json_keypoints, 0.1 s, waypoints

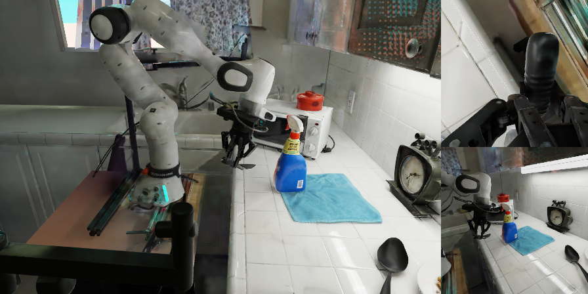R 265 -108 322, -28 -15 -95, -83 53 16, 31. Camera 254 -977 741, -3 92 -39, 100 3 0
{"arm": {"points": [298.6, -89.4, 435.4, 286.0, -121.2, 317.6, 243.5, -94.5, 325.9]}}

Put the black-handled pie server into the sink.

{"arm": {"points": [271.9, -15.3, 436.5, 252.5, -40.3, 320.3, 234.7, -31.1, 323.1]}}
